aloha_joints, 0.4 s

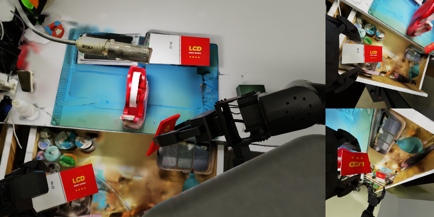R joints -47 -49 85 -109 71 -26 14, 291 30 67, 7 74 -66, -33 64 69, 81. L joints 41 45 13 -116 -22 10 -66, 208 333 4, 4 -37 -93, -99 -11 0, 92. Camera 157 53 880, 24 -4 -97, -17 -99 0
[0.716, 0.789, 0.222, -2.030, -0.376, 0.177, -1.156, 1.00, -0.818, -0.851, 1.485, -1.896, 1.246, -0.452, 0.238, 0.88]

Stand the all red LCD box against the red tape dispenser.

[0.716, 0.789, 0.222, -2.030, -0.376, 0.176, -1.155, 1.00, -1.090, -0.717, 1.548, -1.790, 1.582, -0.739, 0.077, 0.72]
